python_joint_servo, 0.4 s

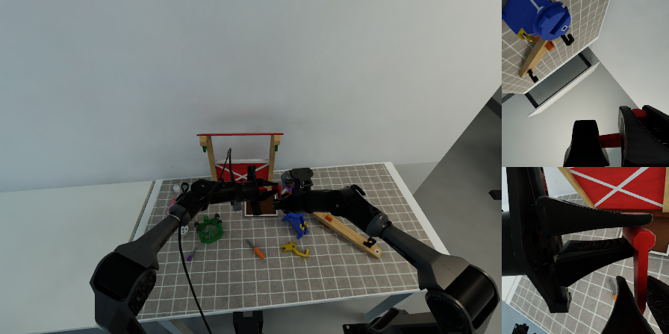R joints 32 81 -65 20 34 7, 326 -68 245, 50 49 -71, 35 -87 -36, 16. L joints -26 100 -78 -79 39 -52, 371 -54 258, 33 -88 -34, 80 7 59, 12. Camera -101 43 889, 67 -4 -75, -6 -100 0
right.servo_j([0.559, 1.419, -1.131, 0.351, 0.599, 0.114])
right.gripper.move(0.016)
left.servo_j([-0.453, 1.738, -1.357, -1.373, 0.677, -0.907])
left.gripper.move(0.012)

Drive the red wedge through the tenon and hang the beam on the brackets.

right.servo_j([0.538, 1.322, -1.136, 0.320, 0.699, 0.150])
right.gripper.move(0.015)
left.gripper.move(0.000)
